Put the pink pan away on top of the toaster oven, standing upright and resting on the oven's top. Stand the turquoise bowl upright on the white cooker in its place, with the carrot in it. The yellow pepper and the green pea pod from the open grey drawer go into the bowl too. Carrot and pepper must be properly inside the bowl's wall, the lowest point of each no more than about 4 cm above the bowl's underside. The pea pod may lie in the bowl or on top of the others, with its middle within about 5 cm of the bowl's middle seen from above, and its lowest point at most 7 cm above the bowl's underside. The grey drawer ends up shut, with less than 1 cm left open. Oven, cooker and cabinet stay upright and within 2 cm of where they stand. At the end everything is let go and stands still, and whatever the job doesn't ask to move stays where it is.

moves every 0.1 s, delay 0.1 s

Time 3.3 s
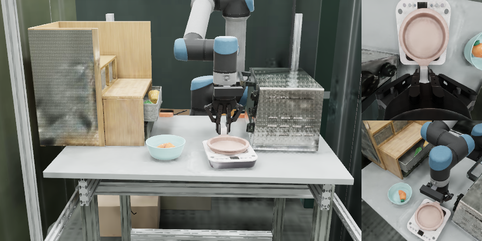C517 R534613587500600500400500492019

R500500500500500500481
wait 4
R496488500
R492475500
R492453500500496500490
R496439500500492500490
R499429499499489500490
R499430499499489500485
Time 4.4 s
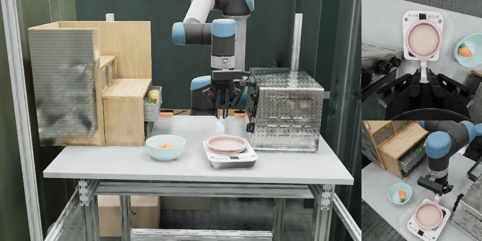C517 R532593587500600501401500484004

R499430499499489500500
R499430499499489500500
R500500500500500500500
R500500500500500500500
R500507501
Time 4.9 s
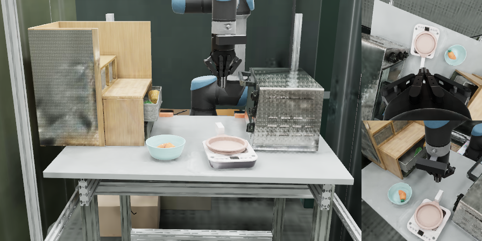C517 R532578588500600501403500475001

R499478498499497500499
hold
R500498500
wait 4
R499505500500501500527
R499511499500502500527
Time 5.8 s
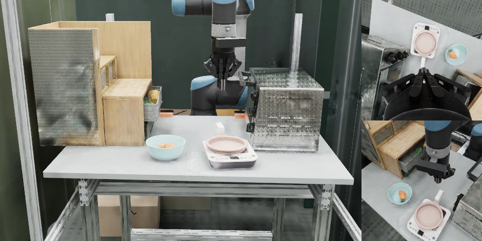C517 R532575587500600501403500474001

R498516500500502500527
R498518500500502500515
R498519501500502500500
R498519500500503500500
R498516501
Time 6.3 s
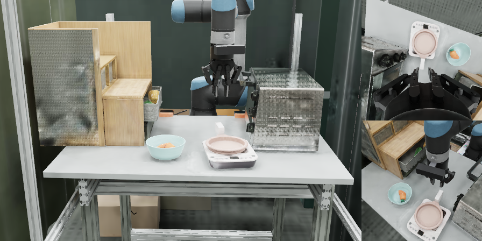C517 R532582587500600500403500477028

R498516501501502500529
R499517501501502500529
R498520500501503500528
R498520501500503500516
R498519501501502500505
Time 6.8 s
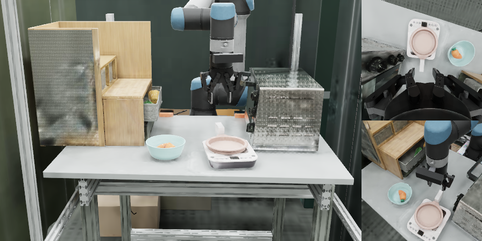C517 R531588587500600499402500481057

R498518501501502500500
R498516501
R499512501
R499511501500501499528
R499512501500502499528
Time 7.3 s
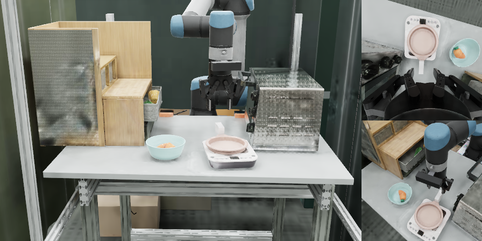C517 R530594587500600499401500483064

R498513501501502500527
R499512501501501500515
R499511501
R500510501500501500500
R499509501
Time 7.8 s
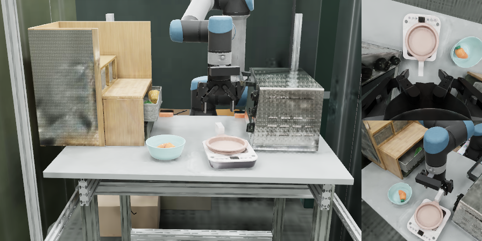C517 R530597587500600499401500484085

R499509501
R499509501
R500509501501501500500
R500509502
R500508502
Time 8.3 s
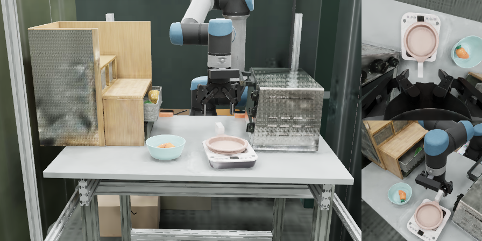C517 R530600587500600498401500486085

R499507501
R499507501
R499507501
R500507502501501500500
R499506501
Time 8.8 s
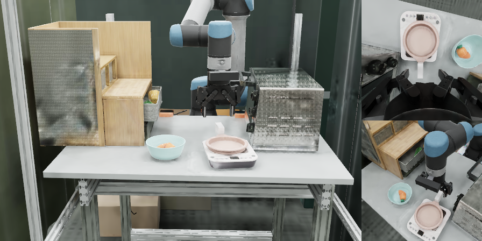C517 R530601587500600498401500486085

R499507501
R499507501
R500507501
R500506502
R499506501
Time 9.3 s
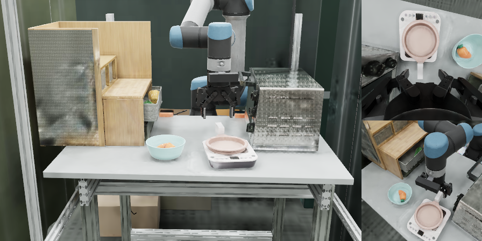C517 R529602587500600499401500487085

R499506502501501500500
R500505501
R500505502
R500504501
R500503501
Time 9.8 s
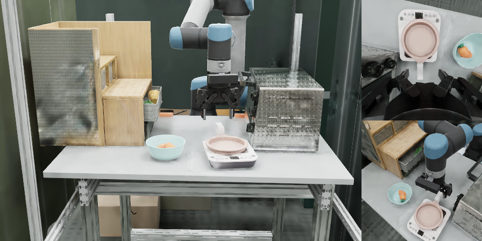C517 R529603587500600499401500488085

R500503501
R500502501
hold
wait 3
R502506500500500500460
R504512500500500500460
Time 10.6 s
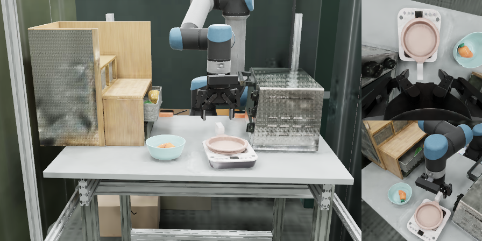C517 R530604587500600499401500488077

R506516501500500500460
R506516501500500500473
R506516502500500500487
R505513501
R503510501
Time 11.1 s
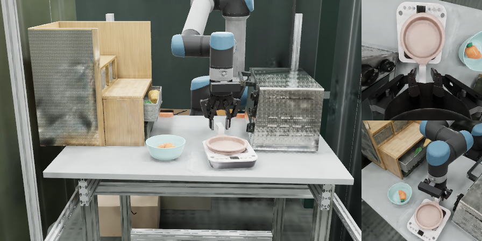C517 R532611587500600499401500488042

R501508500
R500506501500500500460
R500503501500500500460
R500501501500500500460
R500501500500500500474
